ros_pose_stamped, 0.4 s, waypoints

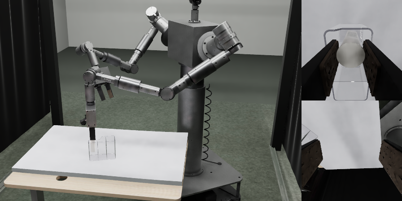R 512 -75 215, -19 42 -89, -78 -61 -12, 67. L 665 182 121, 0 0 -100, -24 -97 0, 25. Base. Camera 1019 1714 866, -37 -86 -34, -92 39 0
right_pose: {position: {x: 0.5120, y: -0.0747, z: 0.2152}, orientation: {x: -0.879, y: 0.412, z: 0.182, w: 0.153}}
right_gripper: {position: 0.0667}
left_pose: {position: {x: 0.6648, y: 0.1816, z: 0.1206}, orientation: {x: 0.993, y: -0.121, z: -0.001, w: 0.001}}
left_gripper: {position: 0.0251}
base: {forward: 0.0000, left: 0.0000, turn_left: 0.000}

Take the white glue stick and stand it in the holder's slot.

right_pose: {position: {x: 0.5120, y: -0.0747, z: 0.2152}, orientation: {x: -0.880, y: 0.412, z: 0.181, w: 0.154}}
right_gripper: {position: 0.0668}
left_pose: {position: {x: 0.6642, y: 0.1825, z: 0.0920}, orientation: {x: 0.993, y: -0.121, z: -0.002, w: 0.001}}
left_gripper: {position: 0.0190}
